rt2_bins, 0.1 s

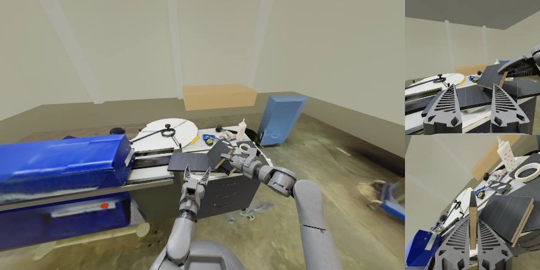R 568 -96 171, 77 47 -43, 3 -70 -71, 21. L 481 53 166, 99 -12 -9, -13 -99 -7, 107. Base. Camera 55 23 682, 82 2 -57, 3 -100 1

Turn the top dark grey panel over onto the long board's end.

0 129 143 136 102 124 126 255 131 123 128 129 125 131 57 128 128 128
